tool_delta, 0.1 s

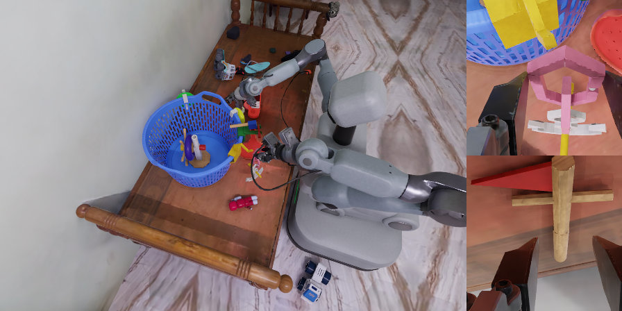R -71 1118 1060, -64 71 31, -53 -11 -84, 32. L 107 841 513, -46 75 47, 76 6 65, 42. Camera 1180, 0 86 51, 100 0 0

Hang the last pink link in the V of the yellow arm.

R500500500500500500499 L507496505500500500458
